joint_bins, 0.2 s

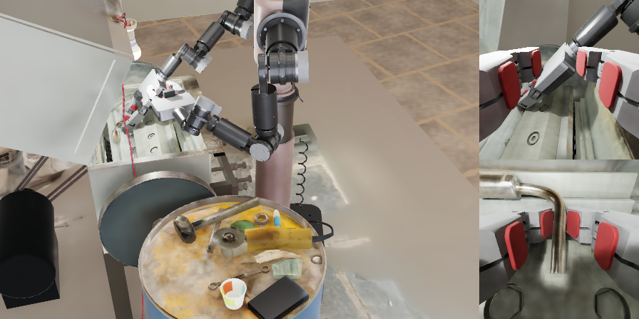R joints -60 120 -148 28 -26 -43 -119, 632 -48 -36, 62 18 -77, 29 -96 2, 22. L joints -85 -89 110 -116 -61 55 54, 451 26 195, 40 -90 -17, -91 -41 0, 57. Torso joints 173. Base. Head 14 58. Camera 61 1994 1378, 3 -79 -61, -100 -4 0

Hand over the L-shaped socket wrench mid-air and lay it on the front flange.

129 128 128 125 128 130 129 54 128 128 128 128 128 128 128 136 128 128 128 128 128 128
